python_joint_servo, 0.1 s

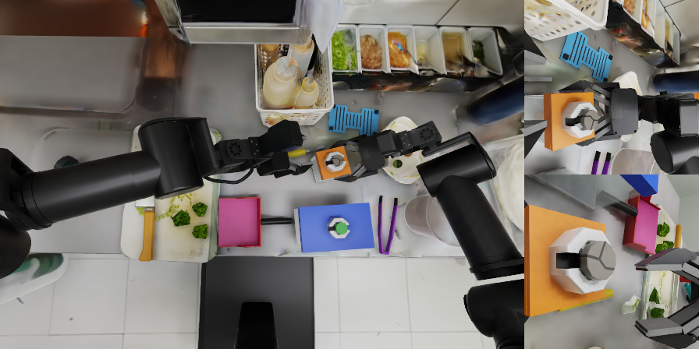R joints -30 -41 42 -62 -16 -19 82, 412 -202 48, -19 80 -57, 97 23 0, 64. L joints -69 32 -96 -100 64 21 -4, 426 -106 127, 19 -80 -57, -97 -23 0, 54. Camera 293 -6 707, 14 -1 -99, 0 -100 1
right.servo_j([-0.521, -0.723, 0.739, -1.088, -0.276, -0.329, 1.433])
right.gripper.move(0.064)
left.servo_j([-1.208, 0.556, -1.682, -1.750, 1.116, 0.369, -0.076])
left.gripper.move(0.054)

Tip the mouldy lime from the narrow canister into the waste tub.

right.gripper.move(0.054)
left.servo_j([-1.209, 0.558, -1.672, -1.778, 1.129, 0.370, -0.053])
left.gripper.move(0.057)
